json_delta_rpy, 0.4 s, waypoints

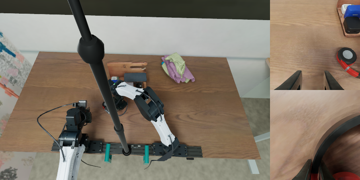R 248 77 29, -18 11 -98, 63 78 -3, 8. L 193 252 146, 83 1 -56, 1 -100 0, 26. Camera -152 -36 1001, 49 0 -87, 3 -100 1

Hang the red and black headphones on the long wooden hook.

{"right": {"position": {"x": 44.0, "y": -62.0, "z": 129.8}, "rotation": {"roll": 13.1, "pitch": 6.4, "yaw": -27.7}, "grip": 0.00}, "left": {"rotation": {"roll": -0.1, "pitch": 0.1, "yaw": 0.1}}}
